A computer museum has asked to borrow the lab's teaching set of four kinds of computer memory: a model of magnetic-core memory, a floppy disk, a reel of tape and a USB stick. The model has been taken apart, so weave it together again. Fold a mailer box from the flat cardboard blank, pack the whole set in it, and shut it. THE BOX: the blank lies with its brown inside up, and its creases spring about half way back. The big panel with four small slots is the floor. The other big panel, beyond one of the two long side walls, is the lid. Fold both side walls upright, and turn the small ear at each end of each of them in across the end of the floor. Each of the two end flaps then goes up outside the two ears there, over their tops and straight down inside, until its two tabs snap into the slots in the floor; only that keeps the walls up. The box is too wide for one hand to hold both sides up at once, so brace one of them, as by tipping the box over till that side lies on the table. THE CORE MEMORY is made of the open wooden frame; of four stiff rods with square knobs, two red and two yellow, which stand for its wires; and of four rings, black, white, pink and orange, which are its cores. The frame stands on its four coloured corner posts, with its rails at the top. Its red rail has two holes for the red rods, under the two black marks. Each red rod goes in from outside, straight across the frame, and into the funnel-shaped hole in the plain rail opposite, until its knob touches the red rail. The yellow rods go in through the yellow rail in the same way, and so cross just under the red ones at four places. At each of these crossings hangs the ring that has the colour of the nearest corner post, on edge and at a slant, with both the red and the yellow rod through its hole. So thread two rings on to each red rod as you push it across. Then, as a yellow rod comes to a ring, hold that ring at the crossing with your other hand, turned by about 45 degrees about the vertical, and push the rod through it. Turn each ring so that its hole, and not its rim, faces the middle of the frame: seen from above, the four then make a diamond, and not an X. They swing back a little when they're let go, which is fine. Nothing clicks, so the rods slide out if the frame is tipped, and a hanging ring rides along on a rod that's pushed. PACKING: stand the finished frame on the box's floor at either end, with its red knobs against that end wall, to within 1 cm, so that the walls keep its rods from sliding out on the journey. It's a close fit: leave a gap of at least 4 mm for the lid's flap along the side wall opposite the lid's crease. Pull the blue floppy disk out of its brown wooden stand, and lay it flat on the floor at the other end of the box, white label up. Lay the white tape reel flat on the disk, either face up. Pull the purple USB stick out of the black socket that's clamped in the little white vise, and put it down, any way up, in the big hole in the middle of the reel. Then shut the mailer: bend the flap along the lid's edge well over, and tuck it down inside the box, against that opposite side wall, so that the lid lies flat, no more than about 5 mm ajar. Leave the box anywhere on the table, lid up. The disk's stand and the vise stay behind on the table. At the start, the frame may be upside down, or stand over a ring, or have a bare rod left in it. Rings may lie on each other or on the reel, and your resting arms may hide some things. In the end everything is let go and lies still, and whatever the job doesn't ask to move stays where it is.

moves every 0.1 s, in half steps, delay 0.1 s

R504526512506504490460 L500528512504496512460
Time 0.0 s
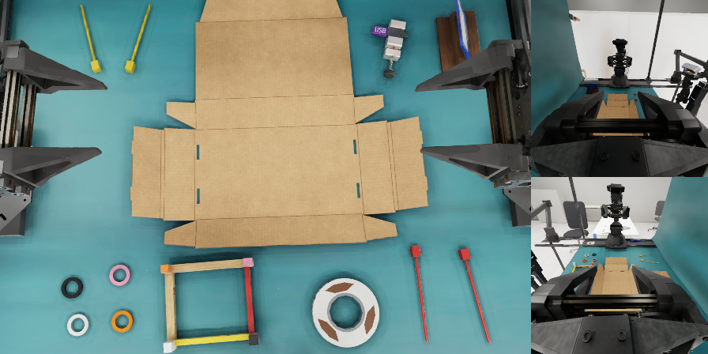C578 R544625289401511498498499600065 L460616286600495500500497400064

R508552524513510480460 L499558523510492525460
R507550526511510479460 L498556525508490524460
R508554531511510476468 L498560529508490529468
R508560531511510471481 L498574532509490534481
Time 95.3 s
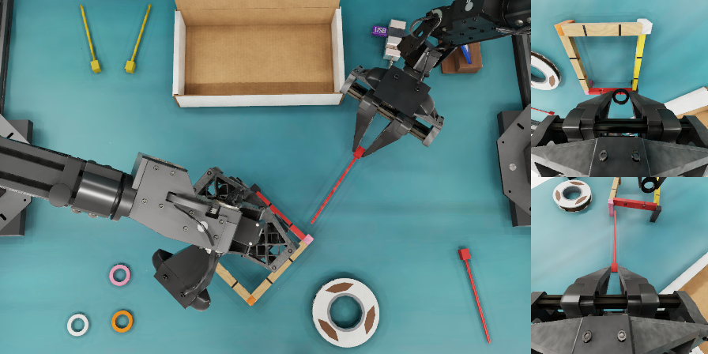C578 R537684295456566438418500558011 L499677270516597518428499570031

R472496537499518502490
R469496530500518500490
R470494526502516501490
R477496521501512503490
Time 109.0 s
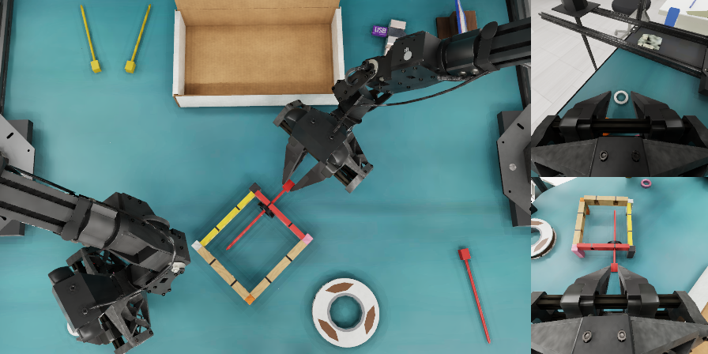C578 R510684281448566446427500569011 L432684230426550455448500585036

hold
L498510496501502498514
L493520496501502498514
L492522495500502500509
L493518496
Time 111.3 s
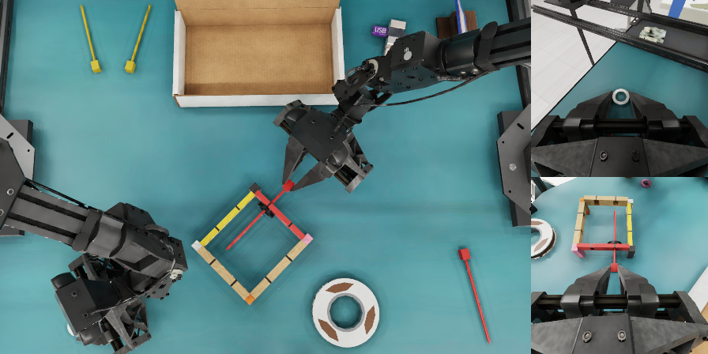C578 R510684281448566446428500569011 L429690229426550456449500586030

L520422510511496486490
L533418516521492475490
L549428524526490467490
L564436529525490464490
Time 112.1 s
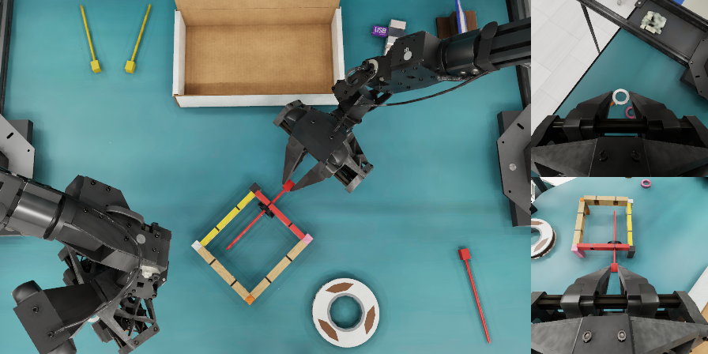C578 R510684281448566446428500569011 L442671236445577467443495582030

L582490531519490470490
L574490526517490473490
L577490528515492472490
L587490531518490469490
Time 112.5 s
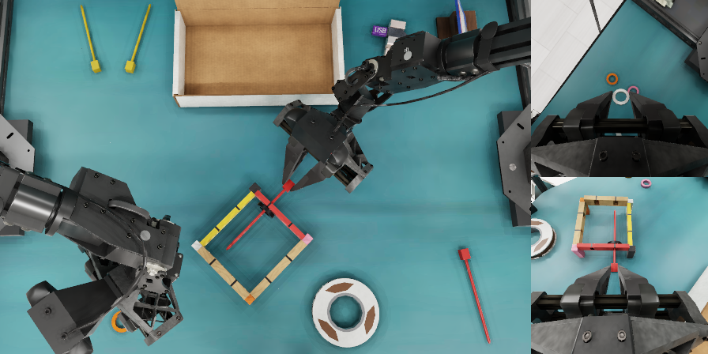C578 R510684281448566446428500569011 L452671240458587475440494580030

L576492529515490472490
L578494530515490472490
L586496533519490470490
L574496528516490475490
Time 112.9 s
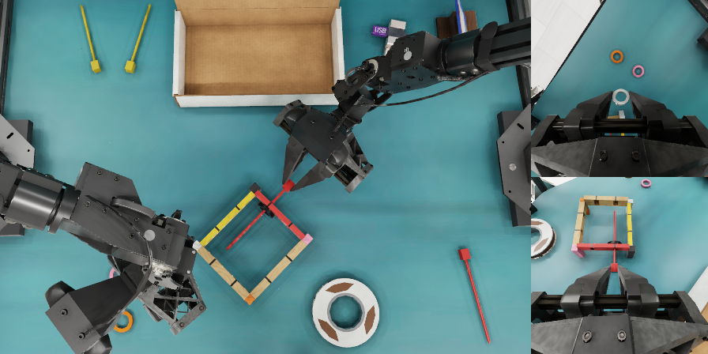C578 R510684281448566446428500569011 L463671245472595483436495577030

L572502529516492475490
L573506530517492473490
L573506527515492472490
L555502518510492480490
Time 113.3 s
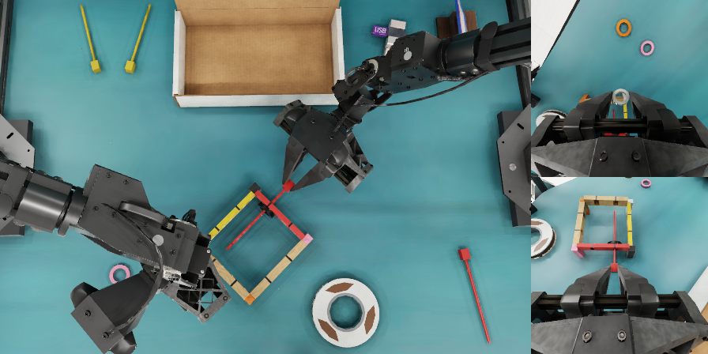C578 R510684281448566446427500569011 L473672250485599493433495574030

L547504516508494484490
L544506513508494484490
L542506512508494484490
L539504510506496487490
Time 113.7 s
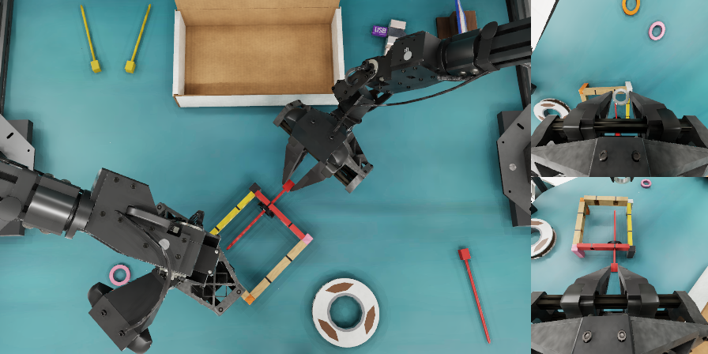C578 R510684281448566446427500569011 L478674253493600499431496572030

L535502508503496488490
L536502506503496488490
L535500505504496486490
L533500507506496487490
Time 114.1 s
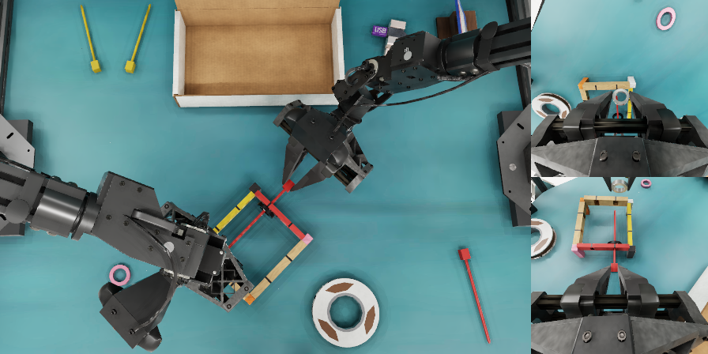C578 R510684281448566446427500569011 L481676254497600502430497571030

L530500505505498489490
L525498502501498491490
L520494498500498493490
L518492497
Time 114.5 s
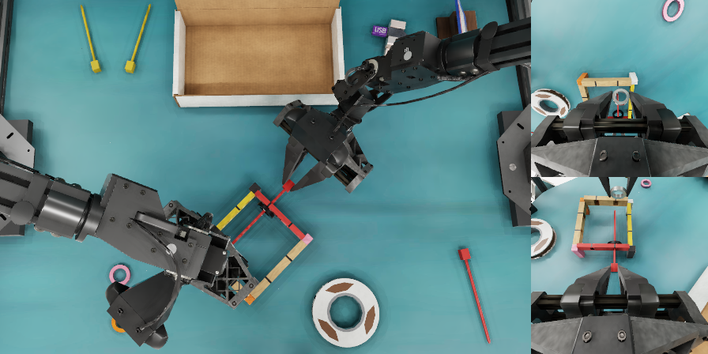C578 R510684281448566446427500569011 L483677256500600504429497570030

L517492496
L515494498
L514494497
L508494498
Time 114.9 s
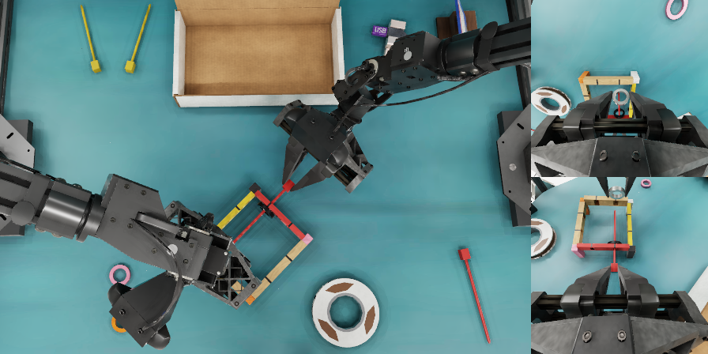C578 R510684281448566446427500569011 L484677255502600504428498570030

L506496499
hold
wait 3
L501514498
L501530498
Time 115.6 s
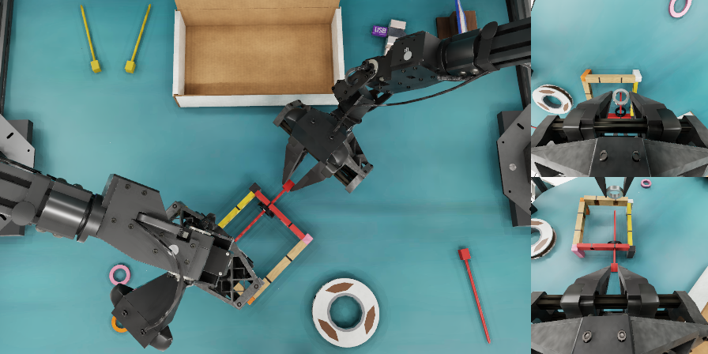C578 R510684281448566446427500569011 L485676255503600504428499570030

L501540498
L497542501
L492534502
L491526506
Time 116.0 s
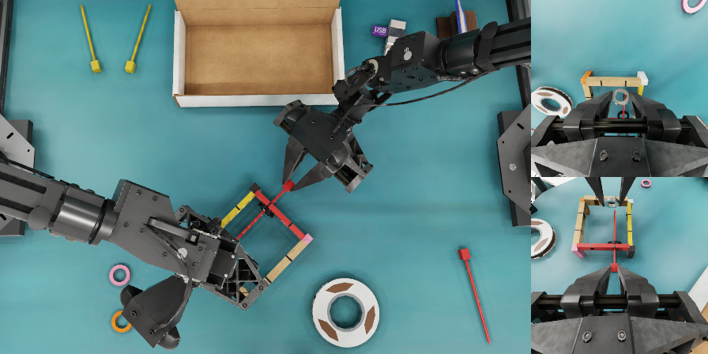C578 R510684281448566446427500569011 L487681255504600504428501570030

L491520506
L491518506
L490516508
L490510508
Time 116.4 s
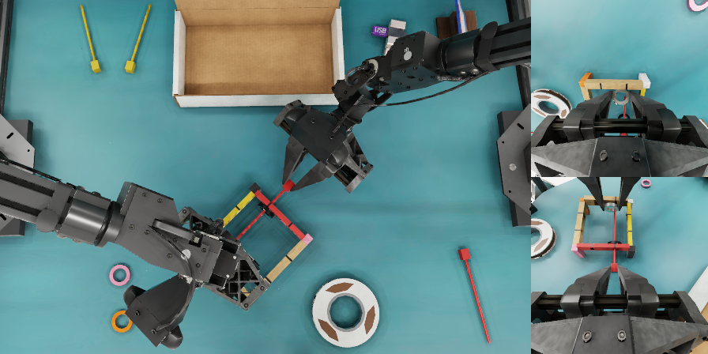C578 R510684281448566446427500569011 L487683254505600503428501570030

L489508507
L489510507
L498506511
L504502512
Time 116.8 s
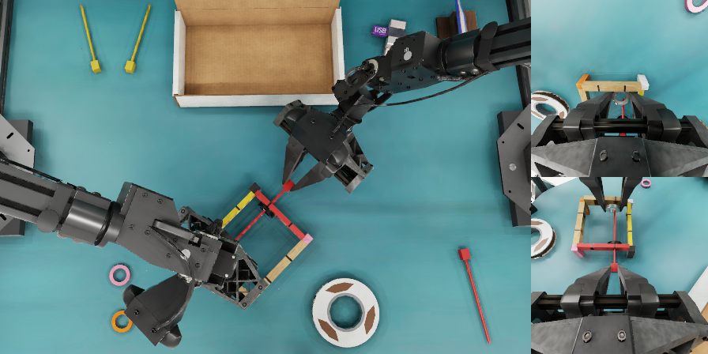C578 R510684281448566446427500569011 L487684255503600504428500570030

L513502520
L520498525
L524496525
L528492523
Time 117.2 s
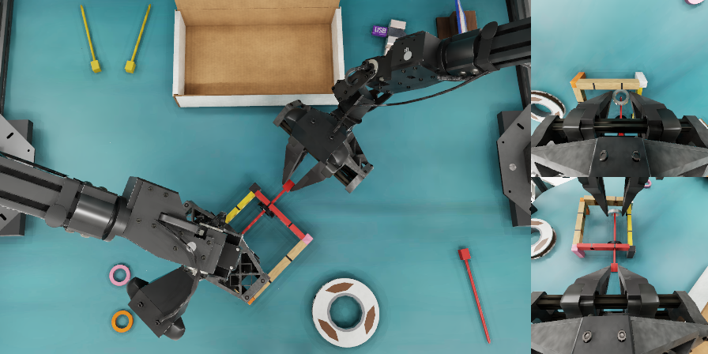C578 R510684281448566446427500569011 L487686258502600504429498570030

L526494519
L521494516
L519494515
L522494514
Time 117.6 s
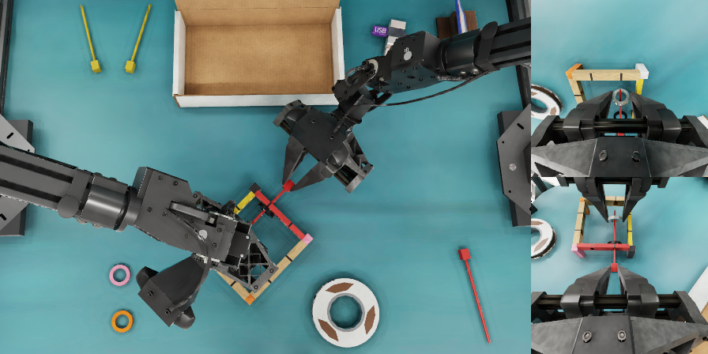C578 R510684281448566446427500569011 L490686260502600504428498570030

L522496514
L520496513
L515496510
L512496508
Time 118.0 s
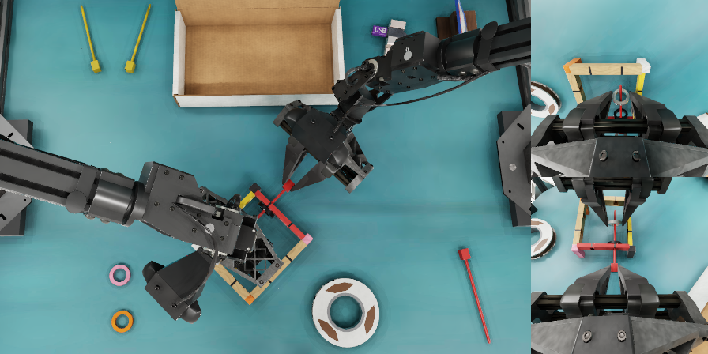C578 R510684281448566446427500569011 L492686262502600504429499570030

L511494505
L510494506
L508494505
L508496505
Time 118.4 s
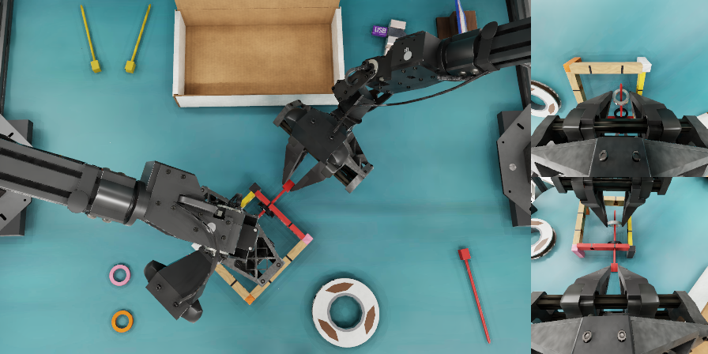C578 R510684281448566446427500569011 L492686262502600504429499570030

L508496503
L504496500
L503496499
hold
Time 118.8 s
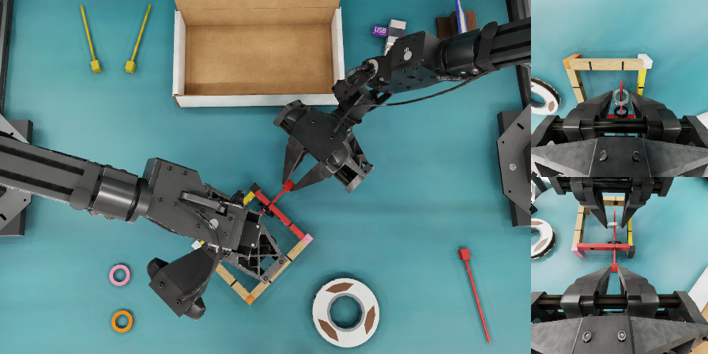C578 R510684281448566446427500569011 L493686263503600504428499570030

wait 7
L500500500500502500514
L500500500500502500507
hold
hold
hold
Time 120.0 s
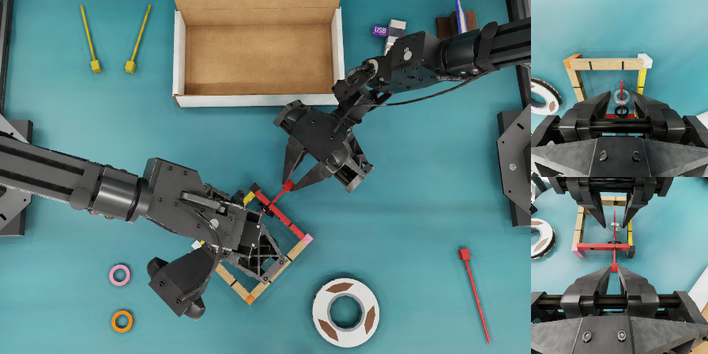C578 R510684281448566446427500569011 L493686263503600504429499570037

hold
hold
hold
hold
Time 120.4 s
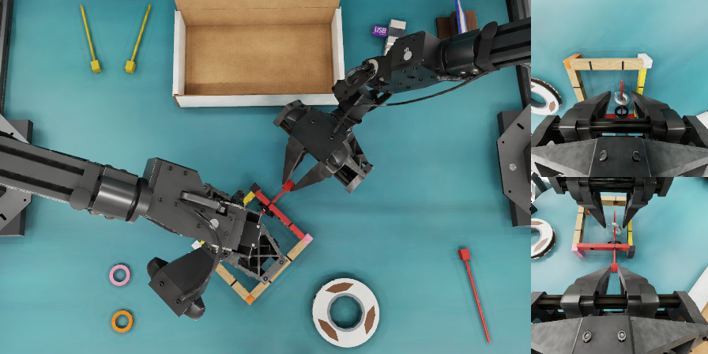C578 R510684281448566446427500569011 L493686263503600504429499570037

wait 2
L494470494496500502500
L487440487491500506500
L489446491494500506500
L477468476485498512500
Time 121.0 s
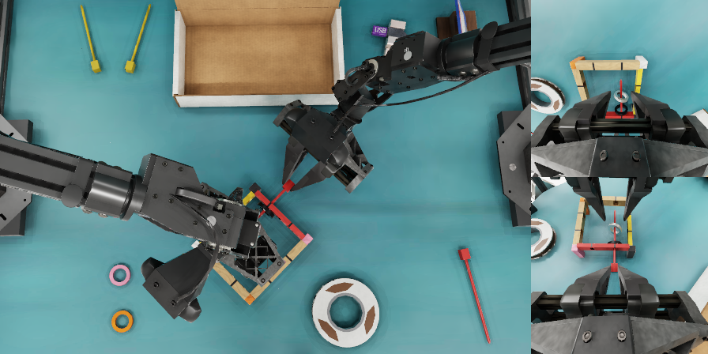C578 R510684281448566446427500569011 L492681261500600502429499571037

L461488461477500521500
L450490452471500527500
L446490447469500530500
L452500453471500527500
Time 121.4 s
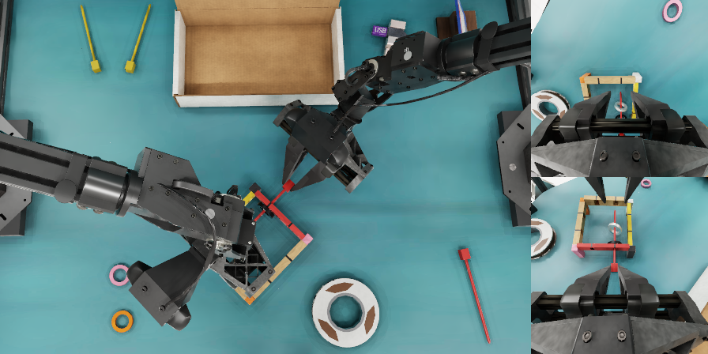C578 R510684281448566446427500569011 L485678255488599489430499571037

L459512460475498524500
L473534478487498518500
L486548496495498511500
L491540504498500506500
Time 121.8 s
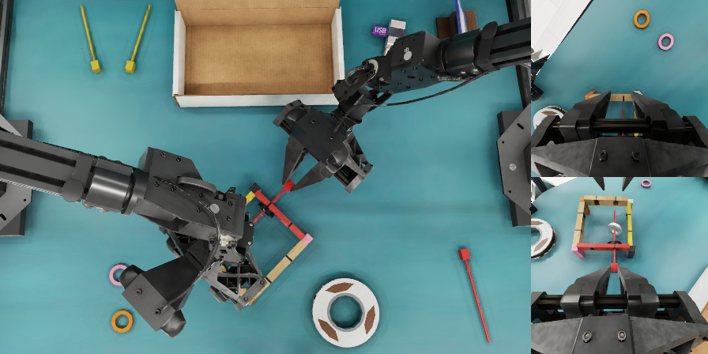C578 R510684281448566446427500569011 L480679249478595476429502571037

L491526504498500506500
R498498499500502500490 L489516502500500507500
R497498498 L490514501501500506500
R498500496 L490512501
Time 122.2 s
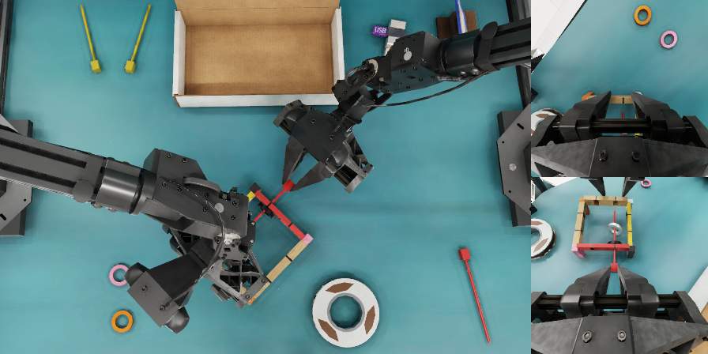C578 R510684281448566446428500569011 L481682249478594476430502571037

R498500496501502498490 L490512501
R494500491 L490510501
R488500485 L493506500
R483498482 L496504500
